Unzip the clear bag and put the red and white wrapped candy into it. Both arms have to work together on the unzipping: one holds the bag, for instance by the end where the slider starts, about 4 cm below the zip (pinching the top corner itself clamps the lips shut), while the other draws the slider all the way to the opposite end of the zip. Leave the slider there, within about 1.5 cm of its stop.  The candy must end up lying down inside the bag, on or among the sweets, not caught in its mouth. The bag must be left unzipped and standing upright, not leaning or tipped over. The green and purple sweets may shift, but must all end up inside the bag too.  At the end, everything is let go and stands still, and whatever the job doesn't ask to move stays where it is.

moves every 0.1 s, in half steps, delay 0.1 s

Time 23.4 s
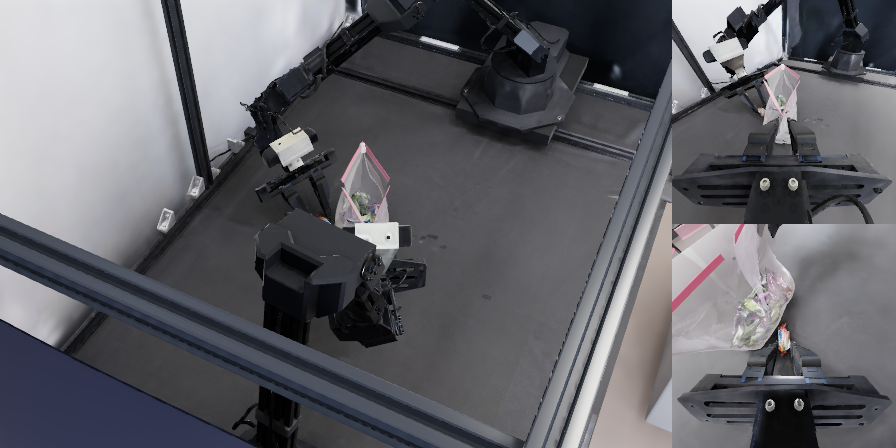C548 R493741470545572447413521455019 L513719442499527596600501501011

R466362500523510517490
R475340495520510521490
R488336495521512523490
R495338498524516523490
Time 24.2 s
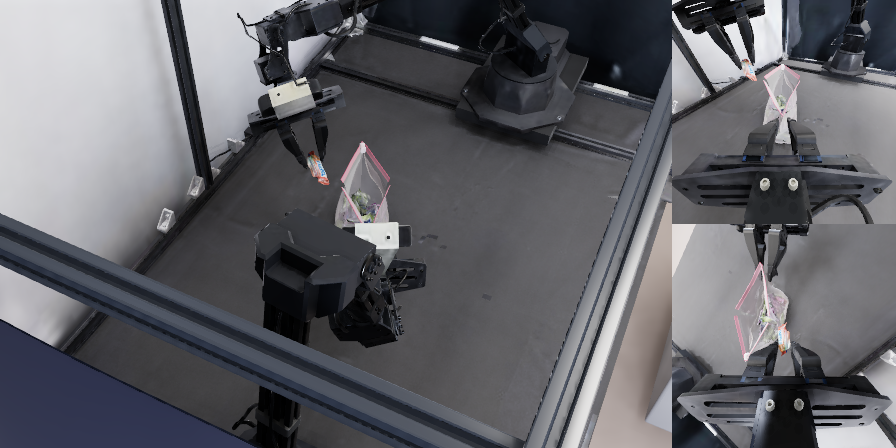C548 R495704468523593472404518481019 L513719442499527596600501501011

R547456474520512516490
R548464476518512520490
R553472480520518524490
R545470482514514522490
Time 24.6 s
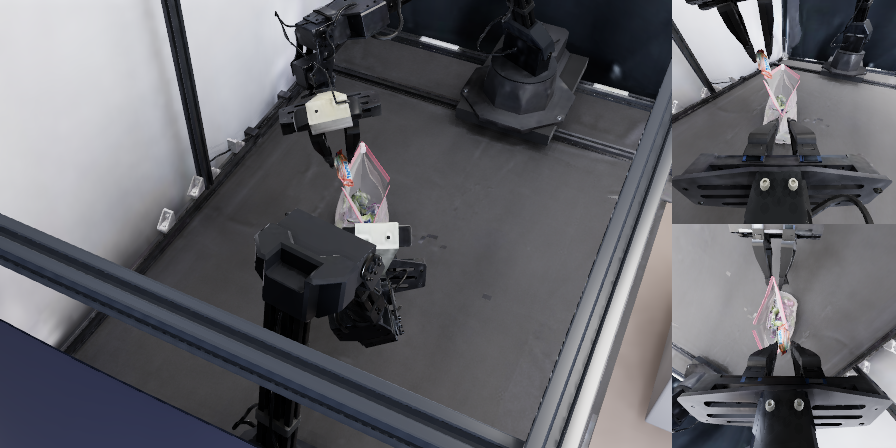C548 R503702464514598485401513490019 L513719442499527596600501501011

R541498480509508520490
R528528489508508519490
R513520495503508514490
R505524497499504510490
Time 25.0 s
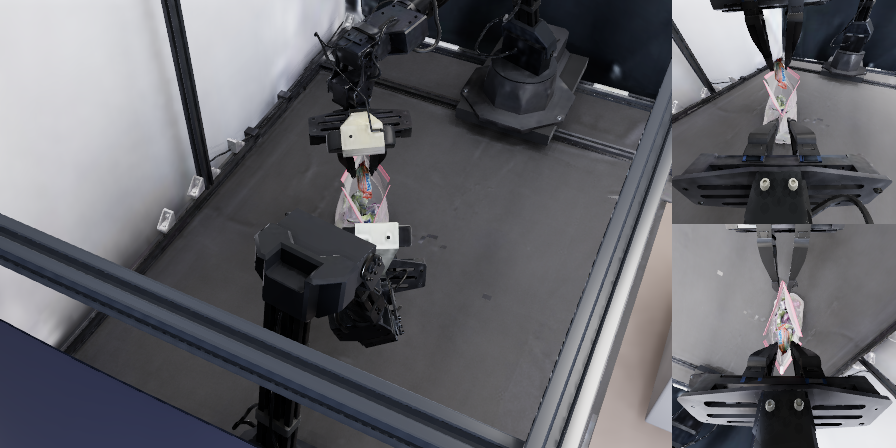C548 R512708461504600494400504496019 L513719442499527596600501501011

R497526499495502507490
R494528501494504506490
R495512498496502505490
R496512500
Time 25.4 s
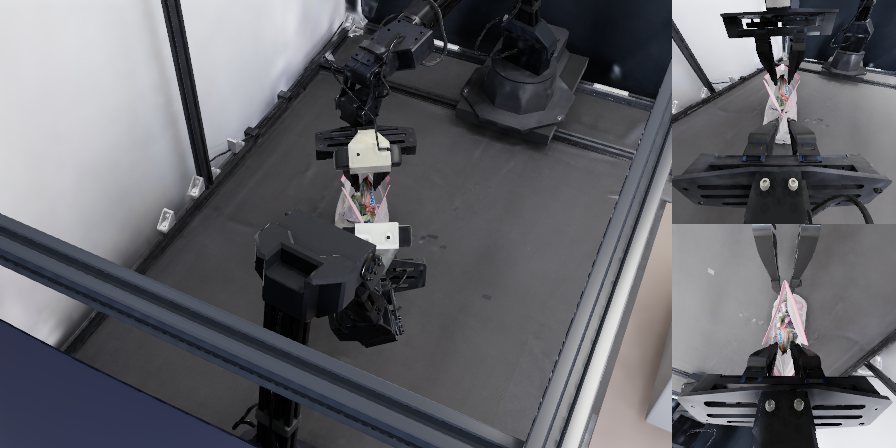C548 R512714461502600493400502496019 L513719442499527596600501501011

R494516501
R495516498
R493516499
R495514498
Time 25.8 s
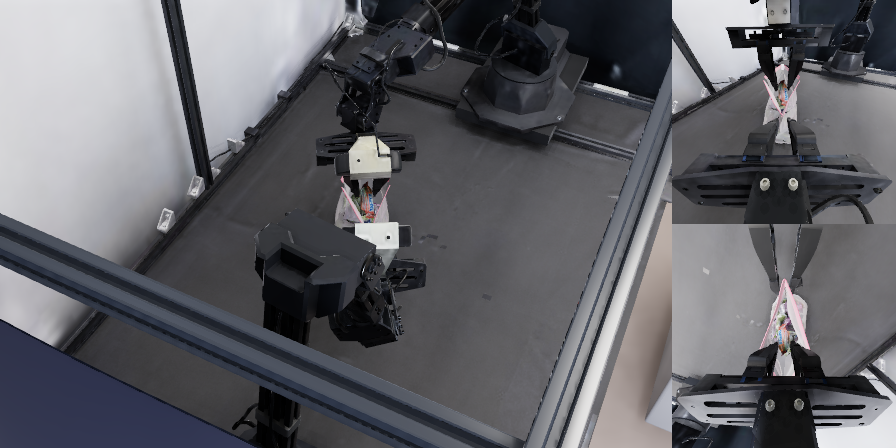C548 R512717461502600493400501496019 L513719442499527596600501501011

R495512498
R496512500
R496512500
R495506498
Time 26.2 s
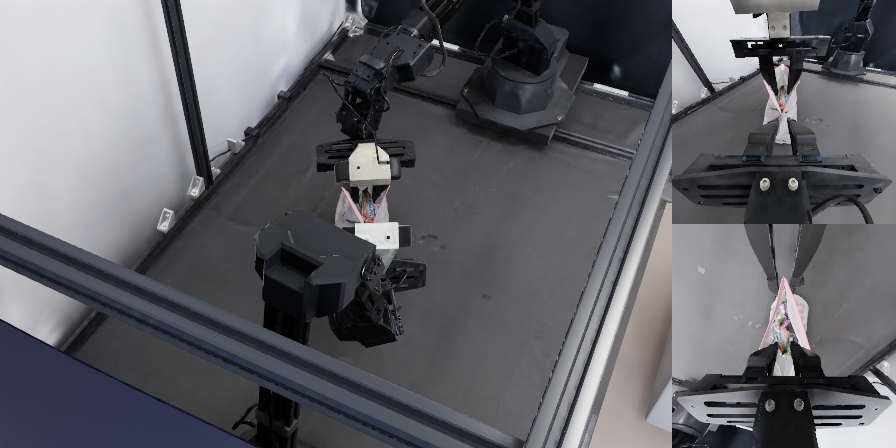C548 R512720461501600493400501496019 L513719442499527596600501501011

R496502500
R496500500
R497500499
R497500499
R496500500
R496498500
R496498500
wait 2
R497498499500502500514
R497496499500502500508
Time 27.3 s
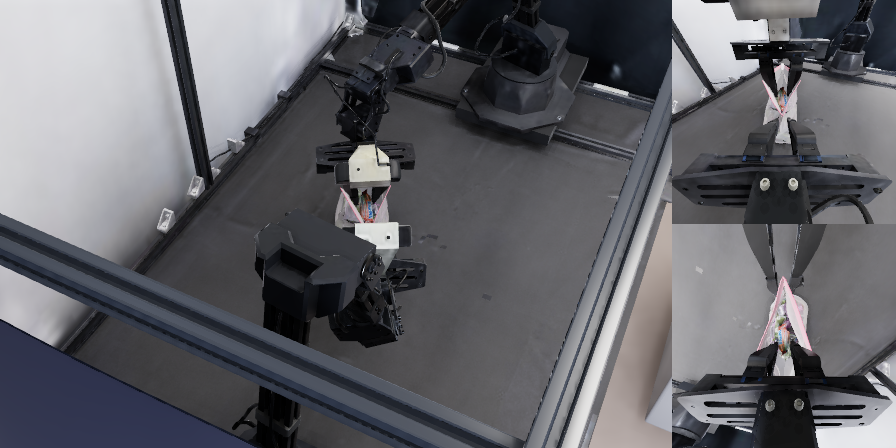C548 R512721461501600492400501496019 L513719442499527596600501501011

R499496498500500500505
hold
R497494499
R497492499
